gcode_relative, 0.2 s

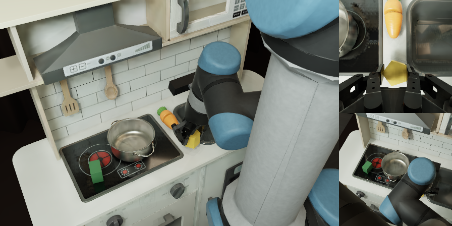R 370 29 48, 26 0 -97, 1 -100 0, 36. Camera -111 376 671, 64 -37 -68, -50 -86 0

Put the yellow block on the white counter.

G91 G1 X3.2 Y0.3 Z-10.8 A0.0 B0.0 C0.0 S0.0
